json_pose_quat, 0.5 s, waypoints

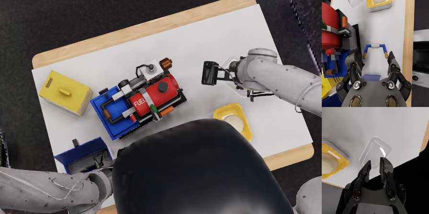R 401 -307 73, 25 -2 -97, 89 -39 24, 24. L 232 38 104, 23 -73 -64, -97 -10 -23, 72. Camera 140 21 1270, 19 -6 -98, -29 -96 0
{"right": {"position": [0.401, -0.307, 0.073], "rotation": [0.077, 0.828, 0.547, 0.100], "gripper": 0.024}, "left": {"position": [0.232, 0.038, 0.104], "rotation": [0.197, 0.639, -0.642, 0.375], "gripper": 0.072}}

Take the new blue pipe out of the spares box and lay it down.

{"right": {"position": [0.396, -0.296, 0.092], "rotation": [0.117, 0.707, 0.680, 0.154], "gripper": 0.022}, "left": {"position": [0.226, -0.001, 0.079], "rotation": [0.227, 0.726, -0.483, 0.433], "gripper": 0.031}}
